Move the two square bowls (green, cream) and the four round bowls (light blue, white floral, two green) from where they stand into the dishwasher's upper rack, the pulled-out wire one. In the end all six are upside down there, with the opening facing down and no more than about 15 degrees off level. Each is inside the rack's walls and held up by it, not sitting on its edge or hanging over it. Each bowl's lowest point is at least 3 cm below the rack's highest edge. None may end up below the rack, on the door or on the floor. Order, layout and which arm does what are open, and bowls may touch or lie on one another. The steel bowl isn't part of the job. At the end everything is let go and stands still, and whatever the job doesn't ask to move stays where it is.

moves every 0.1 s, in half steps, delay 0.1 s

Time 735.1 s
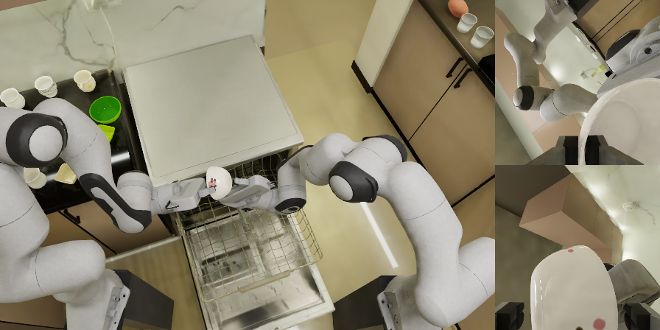C564 R481775371425434498434576497078e574705353 L475760363597482516503575566005e385657346

R500504500
hold
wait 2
R500502500501500502494
R500502500501500502494
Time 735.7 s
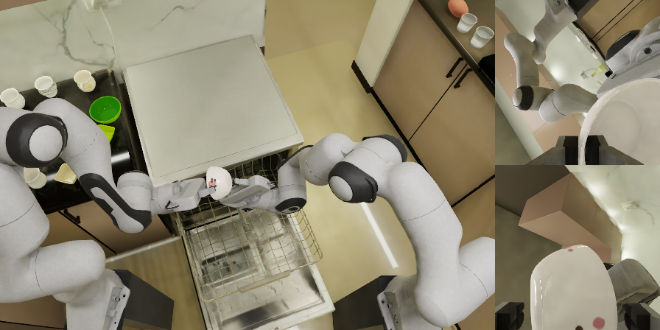C564 R481775371424435498435576497075e574705353 L475761363597482516503576565005e385657346

R500502500501500502487
R500502500501500502487
R500502500501500502494
R500502500501500502487
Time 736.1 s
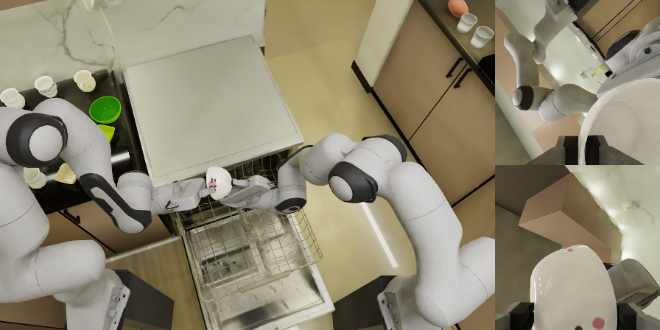C564 R481775371424435498435576497061e573705353 L475761363597482516503576565005e385657346

R500502500501500502494
R500502500501500502494
R500502500501500502494
R500502500501500502504
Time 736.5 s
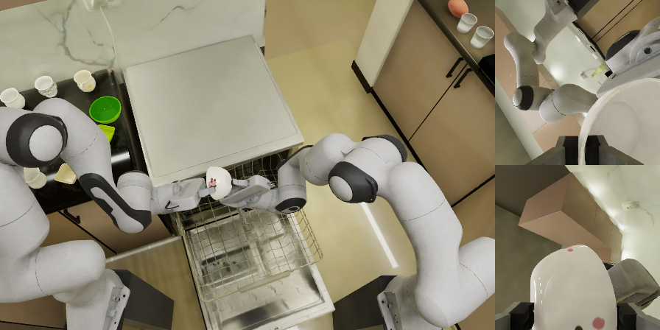C564 R481775371424435498435576498061e573705353 L475761363597482516503576565005e385657346

hold
hold
hold
hold
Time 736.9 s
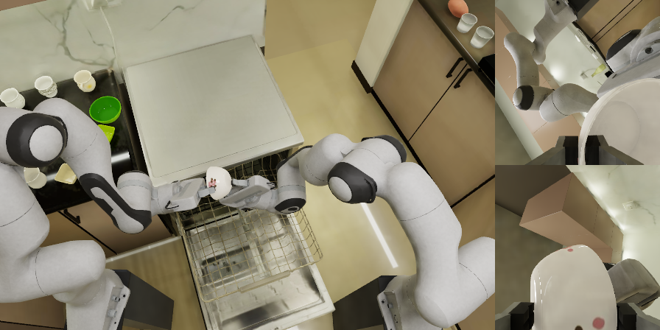C564 R481775371425434498434575498061e573706353 L475761363597482516503575565005e385657346

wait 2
L500500500500500500535
L500500498500500500535
L500500500500500500525
hold
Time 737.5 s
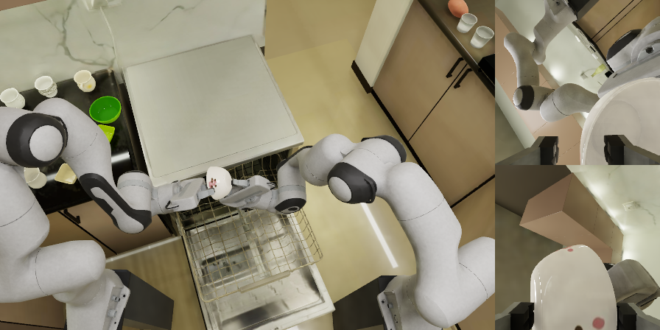C564 R481775371425434498434575498061e573706353 L475761363597482516503575566040e385657346

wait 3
L490500498
L482502498
R512498501 L452508492
R524498504 L422512489
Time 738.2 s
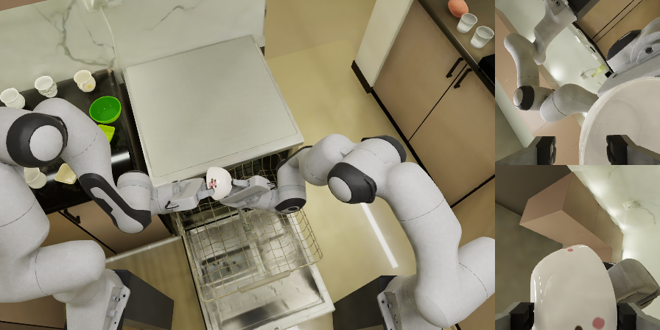C564 R481775371425434497434575498061e573706353 L474761363597483515504575566039e384657346

R526512496 L401512500501504504500
R525526490 L392508512502506507500
R519564466499500485500 L376502542504514516500
R510596443502498476500 L367498564506522524500
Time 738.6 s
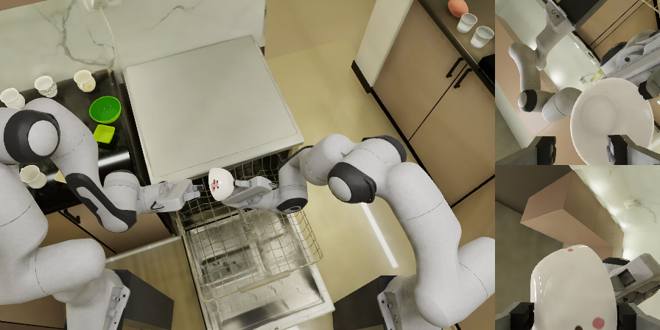C564 R483778370425434496434575498061e573708353 L460766364598486511504575566039e379657345

R501636420508492450500 L350498589510530535500
R495660404513488431500 L341500603514536543500
R491670395519484414500 L337500610517538547500
R493668393522480404500 L339504611519538550500
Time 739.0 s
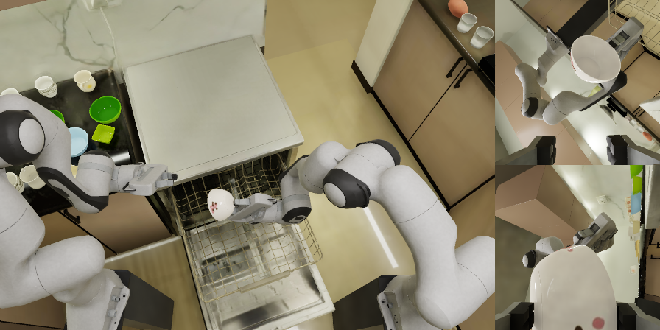C564 R482805355407464487464593500061e568710349 L433768379599507491502570572039e373654340

R495664394525478399500 L341506609520536552500
R497656396525478397500 L344510608520536552500
R500652401526480395500 L343510610520536552500
R499650403526482395500 L343512612520536554500
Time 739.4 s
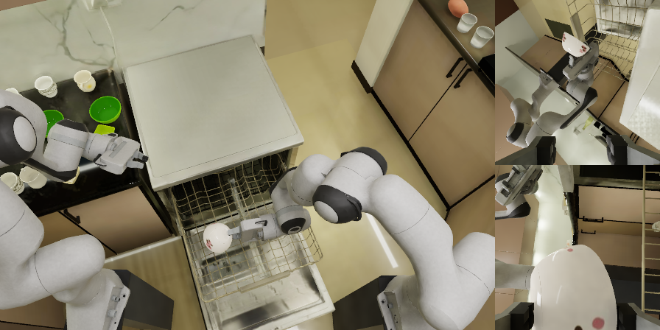C564 R481829340404510474508599511061e560709340 L410769392592532476499562579039e370654339

R500652409523484399500 L344516616519534556500
R496654417520488404500 L343520618519534556500
R494654439514494425500 L347522619517534558500
R494660457510500443500 L347522621516534562500
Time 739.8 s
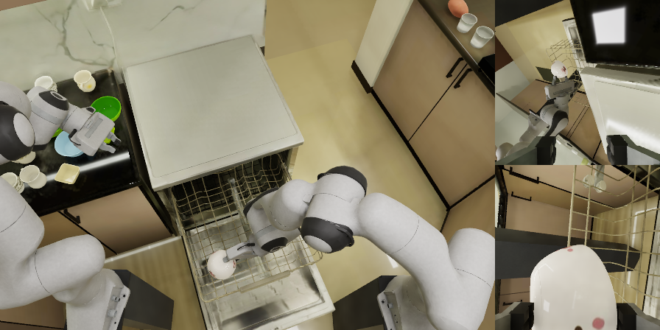C564 R481850323424557467550582527061e550712326 L384772407572560466497551586039e368657342

R498648485505504464500 L348522623515532565500
R502636507501508478500 L345520627514532567500
R503608521501508488500 L345520627512530569500
R500584527500510492500 L345518627509528570500
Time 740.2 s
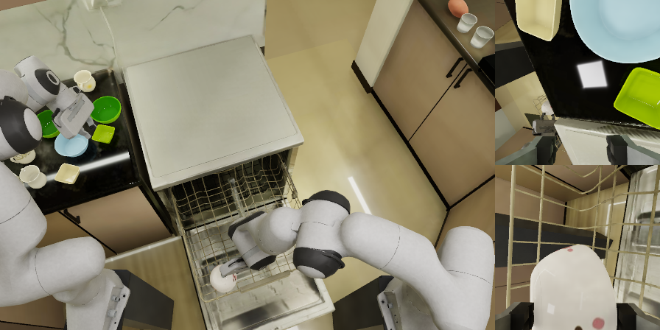C564 R481869319433567468559574530061e546725317 L359775423540583462497543590039e367663349

R496556524499508494517 L365530613505522563500
R493536519499508494517 L385542599505518557500
R492520515498508493513 L424542574503510540500
R495510513498508491500 L454534554502504525500
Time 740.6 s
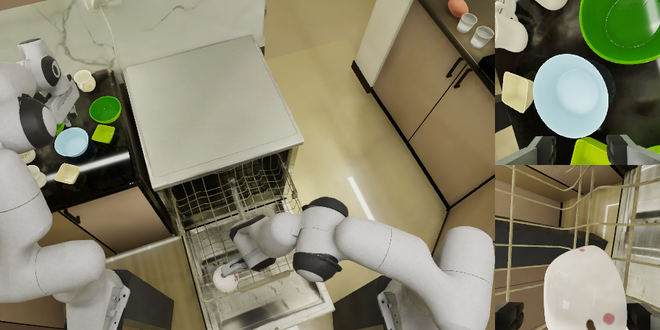C564 R481876320432567469559575531078e547734317 L340780436508592461496540592039e368672357

R497506512498508491500 L477516535501500515500
R500504510498508491500 L487498526502498509500
R502504507498508491500 L493488519503496505500
R504506507498506491500 L497482514503496505500
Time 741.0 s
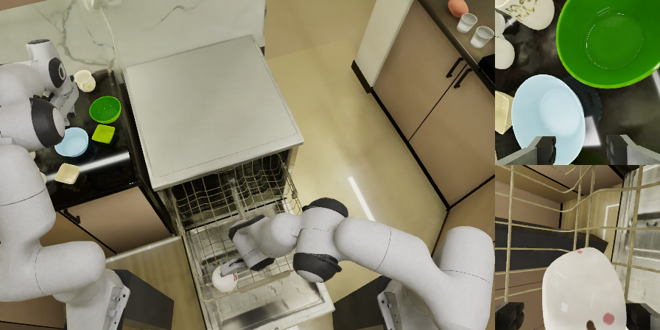C564 R480876321433567469560574530078e547734317 L337785439503592460496540592039e368677361

R503504505498506493500 L500482510
R501504502 L500484508
L502486507
L501490502
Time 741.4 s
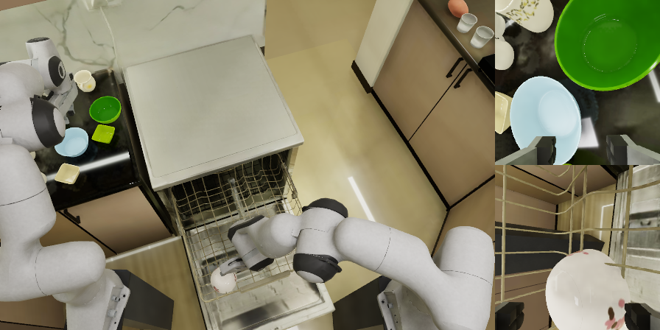C564 R481877321434569470563573528078e547735317 L337783441502592461494539592039e369677361

L502492499
L501494496
L501496496
L501496496
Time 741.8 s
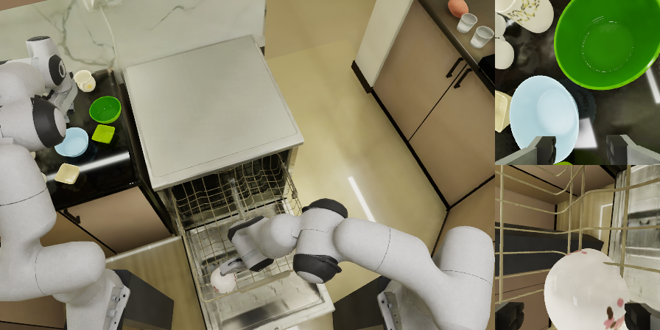C564 R481877322434569471563572528078e547735316 L337783441502592462493538592039e369677361

L501496496
L501496496
L501496496
L501498496
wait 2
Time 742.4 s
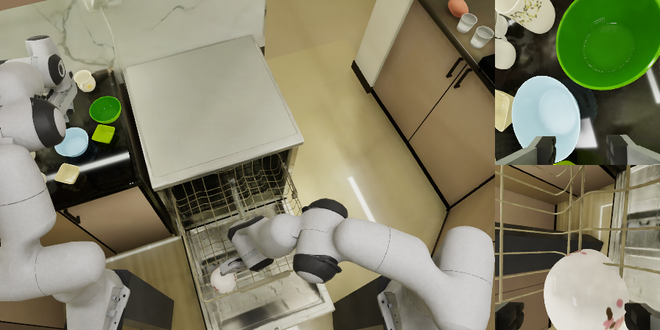C564 R481877322434569470563572528078e547735316 L337782441502592461493539592039e369677361

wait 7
R504494501 L503508497
R507490504 L503514495
R518478509 L503536486
R530464512 L503556480
R532442514 L504574476
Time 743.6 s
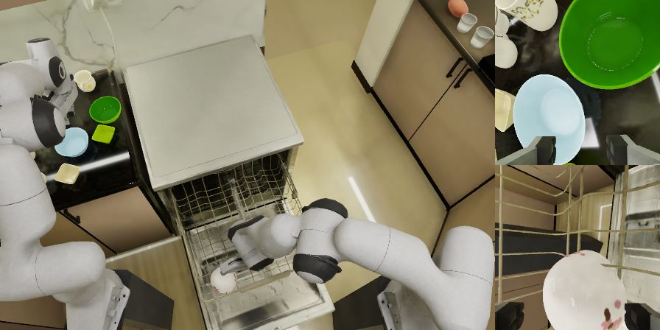C564 R482877323434570471564572528078e547733317 L337785438503592460493540591039e369677361

R530418513 L502586474
R520388517 L500576482504500499494
R516364518499498506500 L499564489504500499494
R516362520495498513500 L498542500504500499487
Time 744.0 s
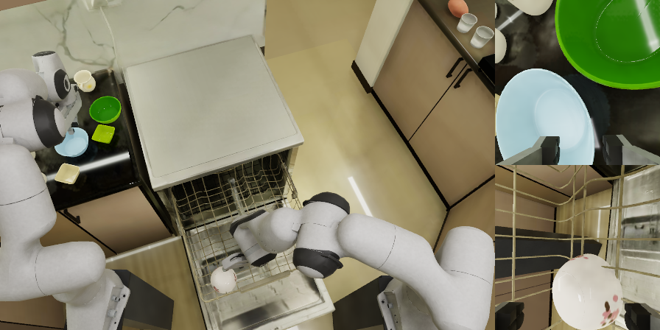C564 R483868326434570472564572527078e547725319 L338795433503591460493540591030e369677361

R521368522491496518500 L496526507504500499487
R529388526490496524500 L495518511504500499487
R536408529487496530500 L495514513504500499493
R536420531486498534500 L495514513504500499492
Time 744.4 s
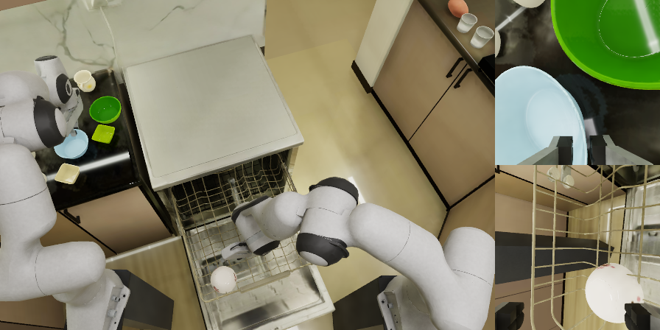C564 R483853331428562468557579524078e549713325 L338796432503591460493540591004e369678361

R535426533485498535500 L495514513504500499496
R531426534485498537500 L495514511
R527426533487498538500 L496514509
R525424533487498538500 L496502507502500499504
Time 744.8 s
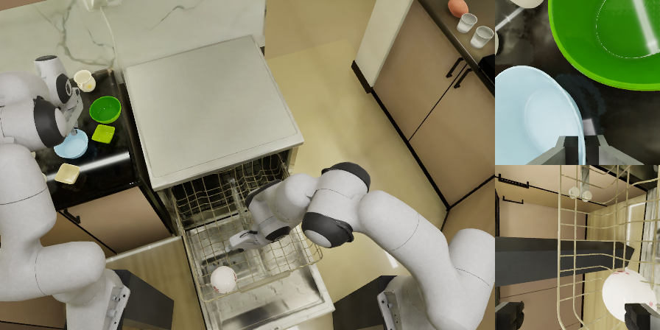C564 R486844339418544463541590516078e555709334 L338796433502592461493539592005e369678361

R522424534487498538500 L498490508
R522424534487498538500 L501450506
R522424536487500538500 L503412503
R522426536489500536500 L531386489502506484500
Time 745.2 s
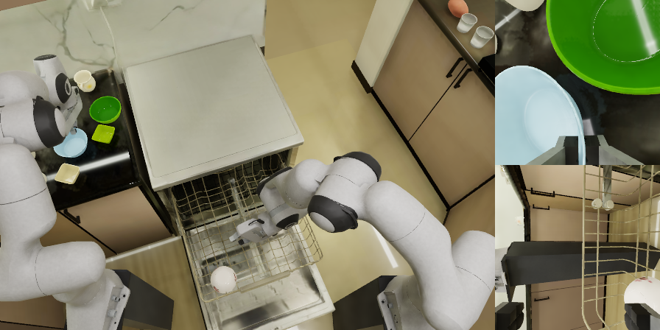C564 R487837344413528460526596509078e560709341 L337794435502593462493538592005e369676360

R521428538489502536500 L557368471499512469500
R521430538488502538500 L608384444501520445500
R520430538488502538500 L647410421504524425500
R519434540488502538500 L676436403509528414500
